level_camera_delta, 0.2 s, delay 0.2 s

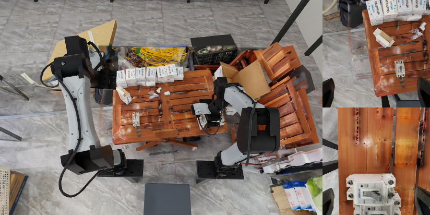R 206 826 369, -34 94 -7, -17 1 98, 97. L -234 580 411, 0 90 44, 100 1 -2, 98. Camera 883, 0 89 46, 100 0 0

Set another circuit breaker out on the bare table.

R503530492499501499501 L500500500500500500500
